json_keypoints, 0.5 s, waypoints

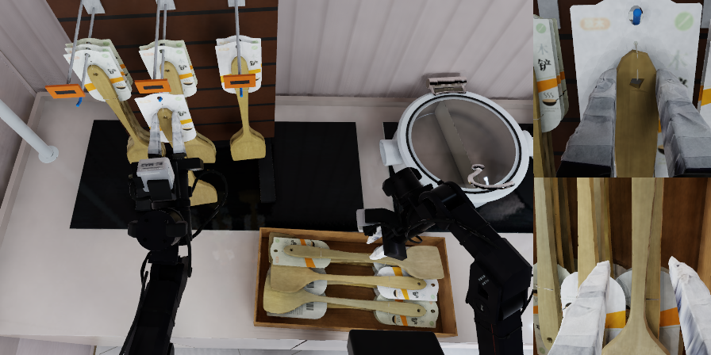R 321 -72 131, -18 42 -89, 98 -4 -22, 41. L 421 336 491, 92 11 39, 12 -99 0, 25. Camera 72 161 1042, 42 2 -91, 3 -100 0
{"right": {"points": [343.0, -122.2, 237.3, 291.9, -70.5, 137.2, 351.0, -72.9, 124.1]}, "left": {"points": [310.8, 323.2, 445.0, 423.4, 314.1, 491.3, 418.0, 358.6, 491.4]}}

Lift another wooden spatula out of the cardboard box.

{"right": {"points": [343.3, -121.0, 227.6, 292.9, -71.0, 126.3, 351.0, -73.6, 113.7]}, "left": {"points": [312.6, 323.2, 444.1, 423.8, 326.4, 490.3, 421.4, 346.3, 490.3]}}
